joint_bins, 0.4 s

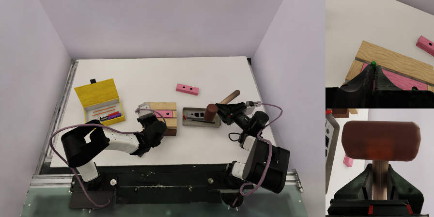R joints -24 73 14 48 -57 81, 299 -265 166, 84 54 -9, 9 4 100, 25. L joints -63 98 39 39 -72 -35, 305 57 126, 98 18 -11, 21 -94 26, 7. Camera -177 -4 944, 52 0 -85, -1 -100 0

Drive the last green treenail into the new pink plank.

128 128 128 128 128 127 2 128 129 127 133 127 131 0
